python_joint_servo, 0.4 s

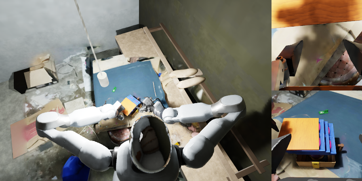R joints 33 40 -100 129 81 2 32, 432 13 257, 60 62 -51, 74 -67 6, 98. L joints -29 -30 91 -122 -94 41 -26, 378 173 117, 25 -19 -95, -71 -71 -4, 63. Camera -86 40 1342, 50 0 -87, -3 -100 -2
right.servo_j([0.581, 0.690, -1.747, 2.244, 1.408, 0.041, 0.553])
right.gripper.move(0.098)
left.servo_j([-0.498, -0.523, 1.592, -2.122, -1.641, 0.719, -0.446])
left.gripper.move(0.063)

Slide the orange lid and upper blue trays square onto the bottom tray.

left.servo_j([-0.578, -0.580, 1.648, -2.055, -1.772, 0.725, -0.423])
left.gripper.move(0.064)
